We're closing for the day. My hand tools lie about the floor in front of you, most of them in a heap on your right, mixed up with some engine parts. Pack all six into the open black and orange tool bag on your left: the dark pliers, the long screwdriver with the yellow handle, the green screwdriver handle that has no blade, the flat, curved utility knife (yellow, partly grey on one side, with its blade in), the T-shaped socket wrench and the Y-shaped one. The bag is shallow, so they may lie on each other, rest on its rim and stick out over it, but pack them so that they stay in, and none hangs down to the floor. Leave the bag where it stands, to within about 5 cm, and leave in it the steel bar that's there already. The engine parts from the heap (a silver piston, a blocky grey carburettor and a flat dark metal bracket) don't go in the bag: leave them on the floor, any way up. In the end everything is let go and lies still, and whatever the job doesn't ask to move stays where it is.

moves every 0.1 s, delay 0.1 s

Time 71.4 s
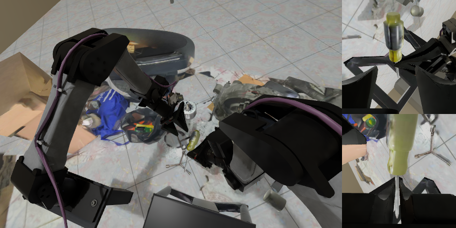C560 R496656289445567550558573464007 L492648310569564466567426495064

L499500492497500501500
L499500492497500501500
L499500493497500500500
L499500493497500500500
L500500494
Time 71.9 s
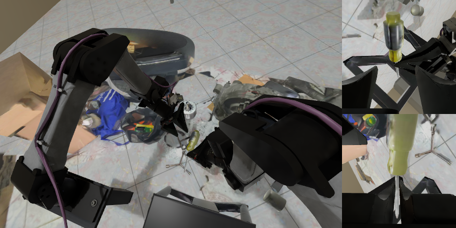C560 R496656289445567549558574464007 L492649309568564465567426495064

L500500495
L500500495
L500500495
L500500495
L500500495
L500500495
L500500495
L499500496
L499501497
L499501498
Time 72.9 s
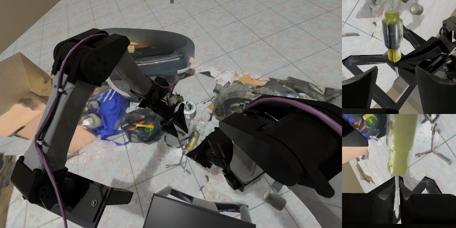C560 R496656289444567549557574464007 L492648308569563465567426496064

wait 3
L506508496498503502500
L513516493496506504500
L520521493497508503500
L523520498500507502500
